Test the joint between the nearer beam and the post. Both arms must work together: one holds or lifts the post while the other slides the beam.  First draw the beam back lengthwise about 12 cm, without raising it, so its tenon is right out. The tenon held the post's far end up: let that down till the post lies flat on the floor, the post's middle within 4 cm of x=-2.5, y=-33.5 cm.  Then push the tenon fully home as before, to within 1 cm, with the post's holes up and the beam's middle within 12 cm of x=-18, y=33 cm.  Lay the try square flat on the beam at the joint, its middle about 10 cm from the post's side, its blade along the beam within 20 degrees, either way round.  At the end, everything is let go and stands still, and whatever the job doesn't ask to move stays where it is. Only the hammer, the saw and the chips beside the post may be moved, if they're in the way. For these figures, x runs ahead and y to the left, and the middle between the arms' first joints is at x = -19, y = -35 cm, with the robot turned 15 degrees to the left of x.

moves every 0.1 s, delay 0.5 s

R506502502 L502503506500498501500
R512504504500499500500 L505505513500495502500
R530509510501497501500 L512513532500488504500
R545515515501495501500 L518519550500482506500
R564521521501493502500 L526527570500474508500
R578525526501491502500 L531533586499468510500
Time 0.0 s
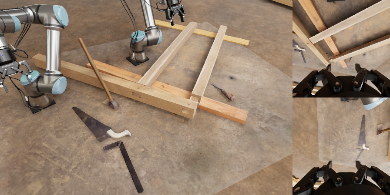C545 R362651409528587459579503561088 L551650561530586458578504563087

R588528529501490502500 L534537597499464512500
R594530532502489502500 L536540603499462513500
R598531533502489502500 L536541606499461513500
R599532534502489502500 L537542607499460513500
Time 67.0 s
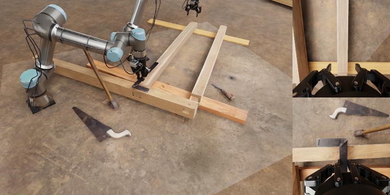C545 R490714505502600496412504548031 L612710734502600501411501546087

R500514502
R500509501
R500505500
R500503500
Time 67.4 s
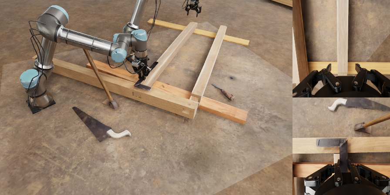C545 R492721512502600496412504546031 L612710734502600501411501546087

R500502500
hold
hold
hold
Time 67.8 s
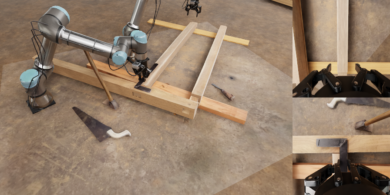C545 R492724512502600496412504546031 L612710734502600501411501546087

hold
hold
R500500500500500500525
R500500500500500500525
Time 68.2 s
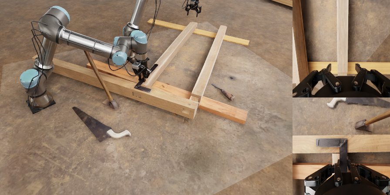C545 R492725512503600496412504546031 L612710734502600501411501546087

R500500500500500500525
R500500500500500500525
R500495500500500500523
R500489500500500500508
R500474499
R501458498
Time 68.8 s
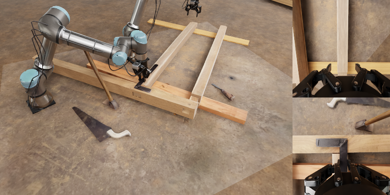C545 R492725512503600496412504546032 L612710734502600501411501546087

R506442490
R510431482
R514432472
R517436466
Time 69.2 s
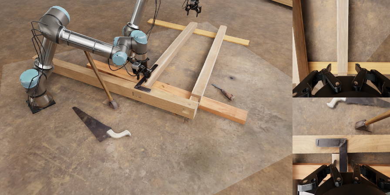C545 R492724512502600496411504546056 L612710734502600501411501546087

R515449468
R513461473
R509476481
R505485488
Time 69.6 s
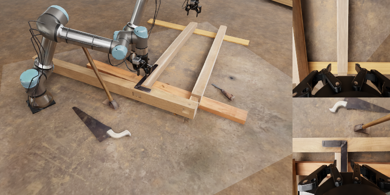C545 R493711510502600496411504546055 L612710734502600501411501546087

R503492493
R502496496
R501498497
R501498498
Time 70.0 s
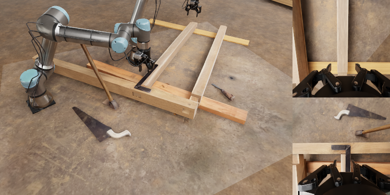C545 R497699503502600496411504546055 L612710734502600501411501546087

R500499498
hold
hold
hold
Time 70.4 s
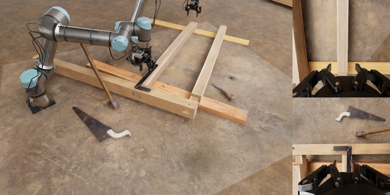C545 R498698502502600496411504546055 L612710734502600501411501546087

hold
hold
hold
hold
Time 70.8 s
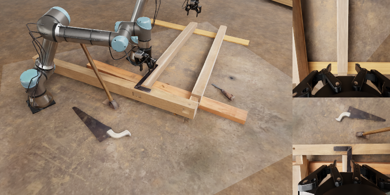C545 R498697501502600496412504546055 L612710734502600501411501546087

hold
hold
hold
hold
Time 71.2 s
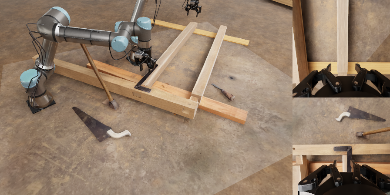C545 R498698501502600496412504546055 L612710734502600501411501546087

hold
hold
hold
hold
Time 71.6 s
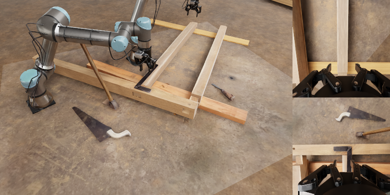C545 R498698501502600496412504546055 L612710734502600501411501546087

done
